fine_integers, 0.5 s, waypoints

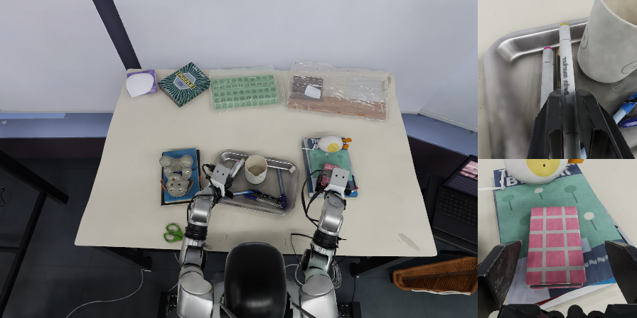R 395 -267 82, 80 -24 -54, -29 -96 0, 74. L 407 81 52, 69 -45 -56, -50 -86 7, 12. Camera -29 23 1052, 45 3 -89, 2 -100 -2
39462,-26708,8224,26136,-3841,14193,7373,40722,8078,5172,24627,-6162,12661,1178

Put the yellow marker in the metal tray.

39500,-26362,8118,26172,-3620,14221,7418,40962,7677,3397,24593,-6145,12595,742
